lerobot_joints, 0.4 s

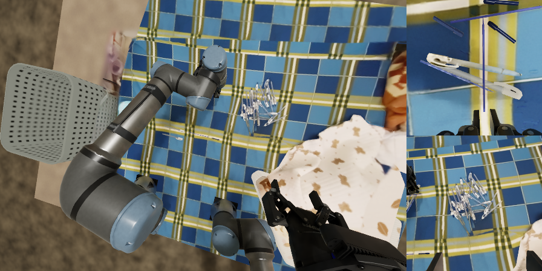R joints -72 -52 -111 -78 80 17, 370 -318 438, 51 -2 -86, -3 -100 0, 88. L joints -104 -129 -78 -62 88 -108, 670 -58 59, 1 -4 -100, 100 7 1, 15. Camera 465 -113 781, -7 11 -99, 23 -97 -12
{"right_j1.pos": -72.4, "right_j2.pos": -52.3, "right_j3.pos": -111.1, "right_j4.pos": -77.7, "right_j5.pos": 80.5, "right_j6.pos": 16.6, "right_grip.pos": 100, "left_j1.pos": -103.7, "left_j2.pos": -129.2, "left_j3.pos": -77.7, "left_j4.pos": -62.1, "left_j5.pos": 88.1, "left_j6.pos": -108.0, "left_grip.pos": 17}

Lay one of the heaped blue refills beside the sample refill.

{"right_j1.pos": -72.4, "right_j2.pos": -52.3, "right_j3.pos": -111.1, "right_j4.pos": -77.7, "right_j5.pos": 80.5, "right_j6.pos": 16.6, "right_grip.pos": 100, "left_j1.pos": -103.8, "left_j2.pos": -130.2, "left_j3.pos": -77.3, "left_j4.pos": -61.6, "left_j5.pos": 88.0, "left_j6.pos": -108.1, "left_grip.pos": 17}
